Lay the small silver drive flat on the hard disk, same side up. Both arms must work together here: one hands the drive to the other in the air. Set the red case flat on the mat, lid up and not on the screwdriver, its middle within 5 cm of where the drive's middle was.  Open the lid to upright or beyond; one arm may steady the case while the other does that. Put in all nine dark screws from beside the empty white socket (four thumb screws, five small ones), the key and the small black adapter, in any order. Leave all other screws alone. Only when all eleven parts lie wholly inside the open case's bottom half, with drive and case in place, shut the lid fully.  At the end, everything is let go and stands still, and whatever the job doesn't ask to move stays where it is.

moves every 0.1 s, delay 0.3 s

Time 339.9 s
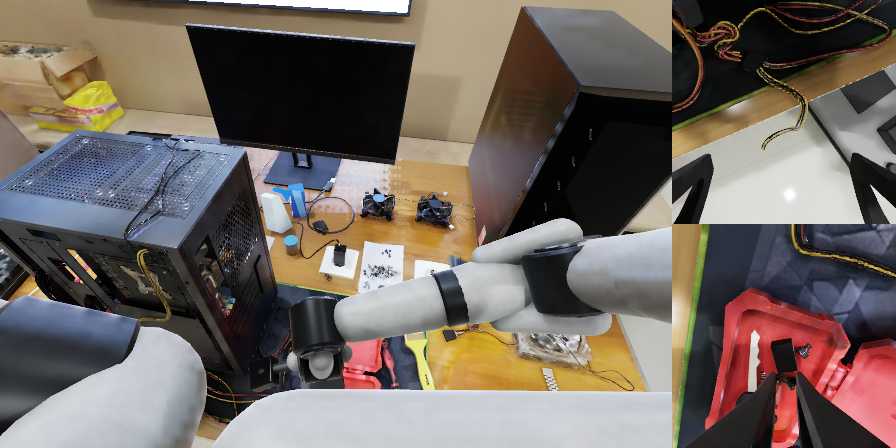C546 R495659298500600499484501599013e562570297 L418649279529586541581500442089e412525259

R495507495
R495505499
R495506498
R495506496
R496505497
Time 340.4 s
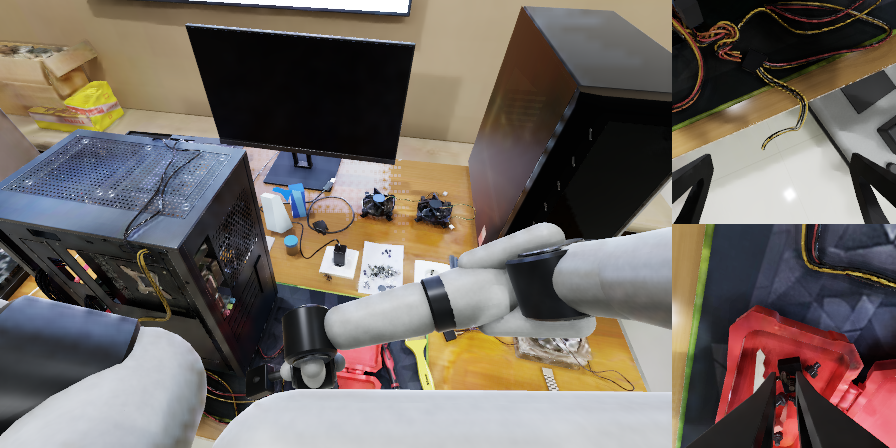C546 R494662297501600500484500599012e559571296 L418649279529586541581500442089e412525259

R497503498500500500514
R498501499500500500510
R499500500500500500506
hold
hold
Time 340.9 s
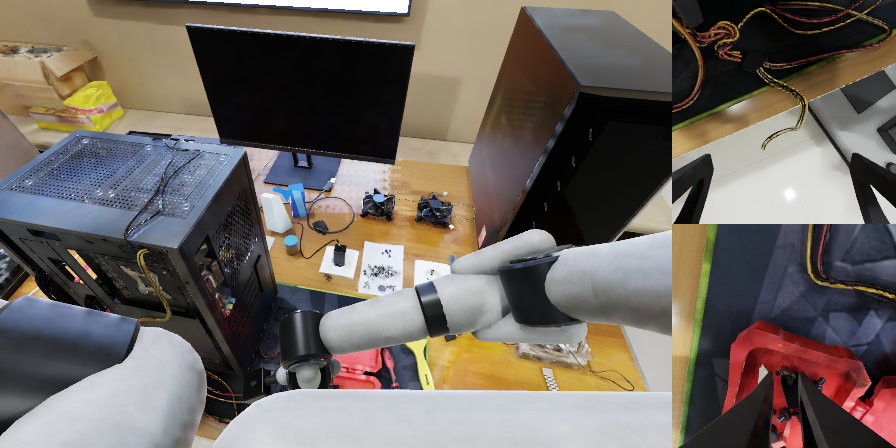C546 R493664296501600499485501599019e557572296 L418649279529586541581500442089e412525259

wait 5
R500490499
R500480499
R516470512500500500495
R534467529501501499495
R543474533500501498495
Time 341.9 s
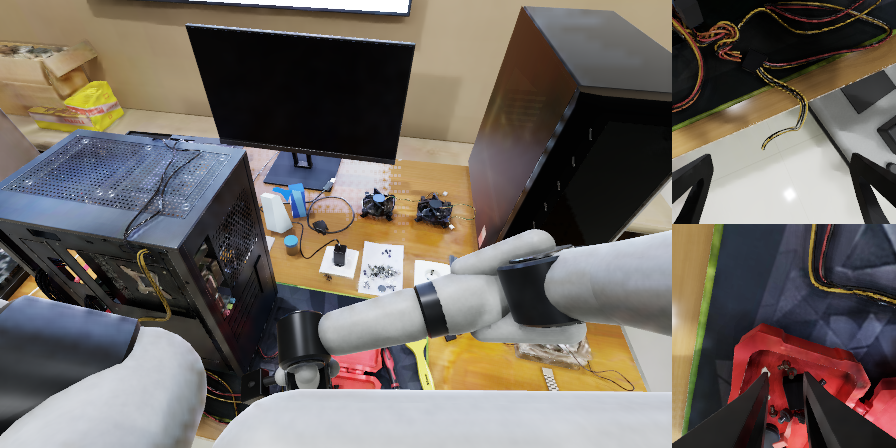C546 R491661295500600499483501599022e559569296 L418649279529586541581500442089e412525259

R536479527
R521486514
R521491514
R525494516e515474501
R533498522
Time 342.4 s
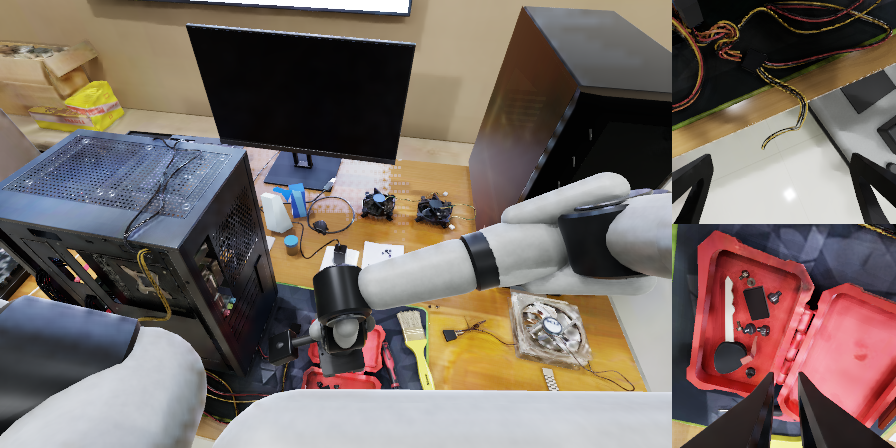C546 R505649308501600501484499599015e570555300 L418649279529586541581500442089e412525259

R534503524
R533507523
R532509522
R532508523
R531508522
